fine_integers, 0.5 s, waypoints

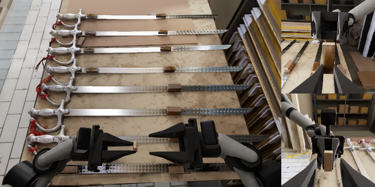R 389 -64 156, -1 100 2, 100 1 0, 35. L 388 -12 113, 1 -100 2, -100 -1 1, 15. Camera 313 -33 552, 45 0 -89, 0 -100 0
38900,-6436,15601,-11865,-11995,-12182,3465,38802,-1150,11348,12117,-11825,12144,1457

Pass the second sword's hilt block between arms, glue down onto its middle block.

38847,-3270,14002,-11855,-11930,-12182,2756,38816,-1141,11363,12117,-11825,12144,802
